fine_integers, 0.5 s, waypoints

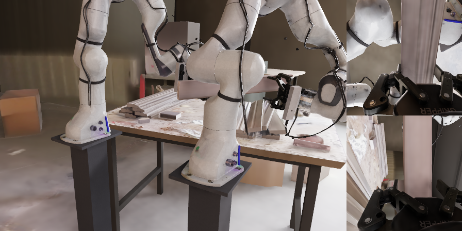R 394 -352 226, 27 95 12, -6 -11 99, 88. L 191 -190 235, -58 -80 -13, 7 11 -99, 75. Camera -807 -624 425, 82 51 -27, 53 -85 1
39351,-35168,22645,2451,19294,21750,8783,19105,-19019,23480,-6431,-19915,17457,7462

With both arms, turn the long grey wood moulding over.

40933,-35056,23178,2249,19248,21741,8840,19122,-19013,23471,-6428,-19913,17446,3402
